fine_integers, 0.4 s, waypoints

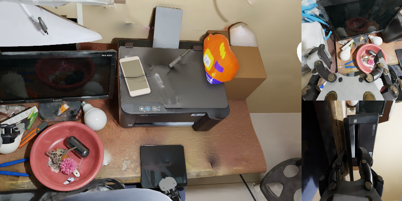R 335 -226 18, 93 35 7, -8 0 100, 32. L 461 244 305, 82 -12 -56, -15 -99 -1, 121. Camera 144 5 1037, 44 -18 -88, -8 -98 16
33455,-22606,1815,9526,14118,14958,3203,46120,24405,30535,27138,-2134,14364,12060

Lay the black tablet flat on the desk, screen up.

29204,-22612,1372,10822,14993,13965,3238,46120,24405,30535,27138,-2134,14364,12060
